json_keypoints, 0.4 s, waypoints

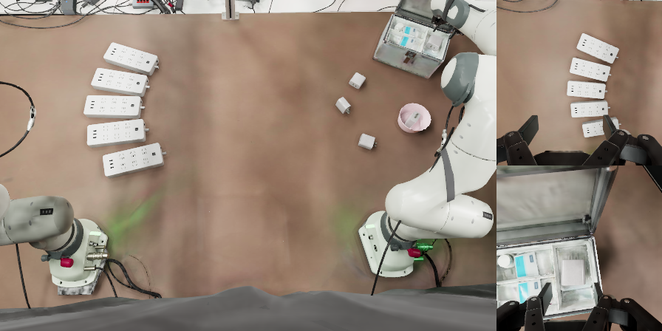R 713 -802 191, 15 -14 -98, -53 -85 4, 60. L 579 512 498, 2 3 -100, 5 -100 -3, 88. Camera -169 -28 1210, 34 -2 -94, -3 -100 1
{"right": {"points": [694.6, -785.4, 308.2, 734.0, -767.5, 189.2, 691.4, -835.8, 192.2]}, "left": {"points": [576.4, 508.7, 617.5, 581.7, 458.2, 496.1, 576.7, 566.3, 499.1]}}

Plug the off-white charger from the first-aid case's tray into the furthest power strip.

{"right": {"points": [708.0, -801.9, 234.6, 750.6, -778.5, 117.7, 708.5, -847.2, 116.4]}}
